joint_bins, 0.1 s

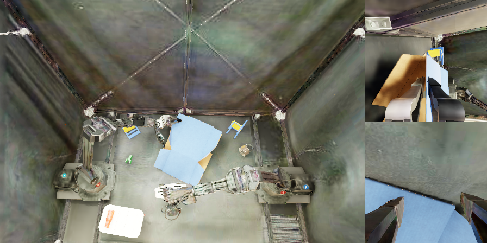R joints 10 41 -26 -21 75 -81, -22 69 56, 34 5 -94, -13 99 1, 52. L joints 52 27 26 60 -50 69, 330 32 103, 15 -94 -30, -16 -32 93, 3. Camera -234 23 1239, 44 -1 -90, 2 -100 1

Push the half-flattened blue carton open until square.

128 128 128 128 128 128 255 128 121 142 112 127 140 0
